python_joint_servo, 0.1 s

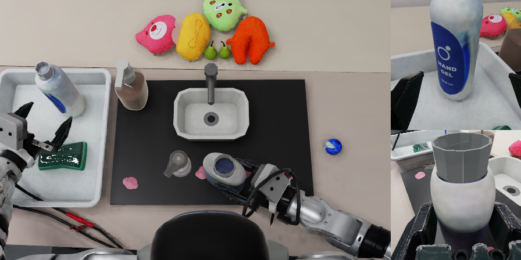R joints 2 -73 43 -43 39 -3 2, 187 -20 81, 44 86 -26, 89 -46 -2, 45. L joints -2 87 -38 15 -90 -28 -34, 300 322 95, 90 -36 -25, -36 -93 3, 81. Camera 3 3 849, 33 4 -94, 2 -100 -4
right.servo_j([0.029, -1.266, 0.748, -0.752, 0.688, -0.057, 0.030])
right.gripper.move(0.045)
left.servo_j([-0.040, 1.525, -0.663, 0.262, -1.573, -0.491, -0.601])
left.gripper.move(0.081)

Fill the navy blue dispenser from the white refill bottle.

right.servo_j([0.024, -1.255, 0.743, -0.756, 0.680, -0.073, 0.028])
right.gripper.move(0.028)
left.servo_j([-0.261, 1.440, -0.683, 0.388, -1.492, -0.324, -0.595])
left.gripper.move(0.082)
